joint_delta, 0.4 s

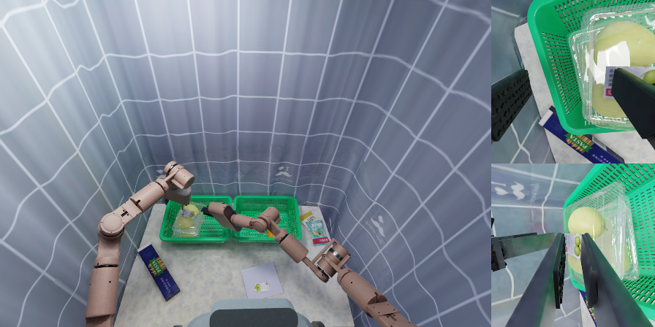R joints -38 101 45 -61 40 44 69, 598 168 201, 52 72 -46, -13 -46 -88, 13. L joints -14 84 25 -46 -104 80 -21, 641 313 196, 18 14 -97, -26 -95 -19, 74. Camera -84 30 1229, 69 -4 -72, -3 -100 3

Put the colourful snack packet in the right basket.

R507496502485498516512487 L488504497503497508501508
